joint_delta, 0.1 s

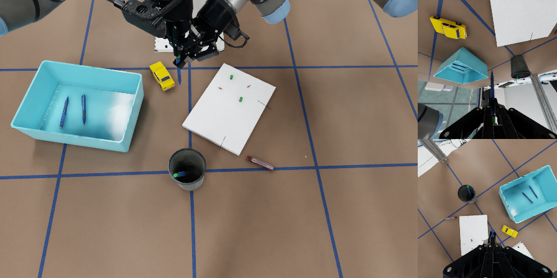R joints 34 -32 110 -127 112 100, 399 -32 310, 0 1 -100, -58 -81 -1, 0. L joints -15 -119 -109 -139 -70 153, 392 -30 261, 57 -65 -50, 75 66 0, 11. Camera 847 -9 802, -41 7 -91, 6 100 5

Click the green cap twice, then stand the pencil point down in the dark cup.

R497494498507499502501 L500500500500500500489
